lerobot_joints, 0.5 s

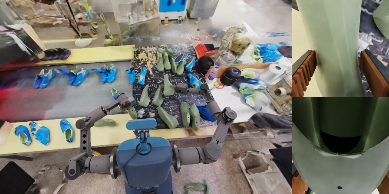R joints 23 49 -44 -17 -55 -7, 628 -304 138, 50 81 -30, -3 36 93, 42. L joints -52 91 -62 -104 91 -91, 435 102 150, 16 -9 -98, 44 -88 16, 41. Camera -81 -20 1138, 53 -2 -85, -8 -100 -3
{"right_j1.pos": 22.6, "right_j2.pos": 49.1, "right_j3.pos": -44.0, "right_j4.pos": -17.1, "right_j5.pos": -55.0, "right_j6.pos": -7.5, "right_grip.pos": 62, "left_j1.pos": -51.5, "left_j2.pos": 91.1, "left_j3.pos": -62.1, "left_j4.pos": -104.4, "left_j5.pos": 91.2, "left_j6.pos": -91.2, "left_grip.pos": 61}

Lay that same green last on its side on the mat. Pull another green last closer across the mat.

{"right_j1.pos": 22.6, "right_j2.pos": 49.1, "right_j3.pos": -44.0, "right_j4.pos": -17.1, "right_j5.pos": -55.0, "right_j6.pos": -7.5, "right_grip.pos": 0, "left_j1.pos": -48.9, "left_j2.pos": 107.4, "left_j3.pos": -62.0, "left_j4.pos": -101.9, "left_j5.pos": 86.7, "left_j6.pos": -105.9, "left_grip.pos": 0}
